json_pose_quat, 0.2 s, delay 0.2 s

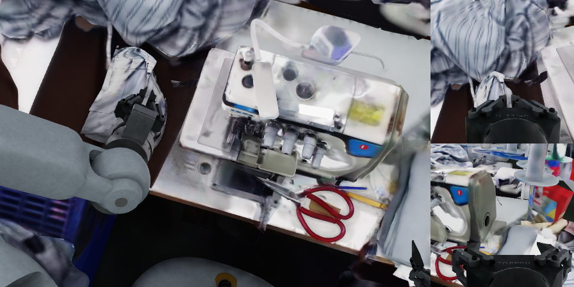R 309 -327 187, 80 25 -55, 29 -96 0, 102. L 436 273 126, 72 16 -67, -3 -96 -27, 9. Camera 120 33 1145, 24 8 -97, 30 -95 0
{"right": {"position": [0.309, -0.327, 0.187], "rotation": [0.071, -0.870, -0.130, -0.471], "gripper": 0.102}, "left": {"position": [0.436, 0.273, 0.126], "rotation": [0.120, -0.911, 0.069, -0.388], "gripper": 0.009}}

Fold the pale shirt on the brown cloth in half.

{"left": {"position": [0.435, 0.261, 0.102], "rotation": [0.139, -0.910, 0.074, -0.383], "gripper": 0.000}}
